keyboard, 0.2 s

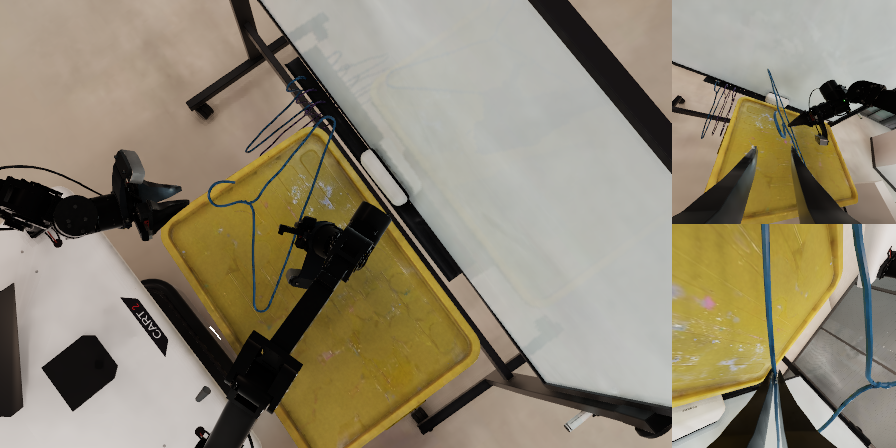R -69 1244 266, -53 73 43, -78 -62 9, 6. L -273 1101 287, 87 37 32, 47 -48 -73, 35. Camera 1304, 0 98 21, 100 0 0

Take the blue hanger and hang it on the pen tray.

R> d1 x6
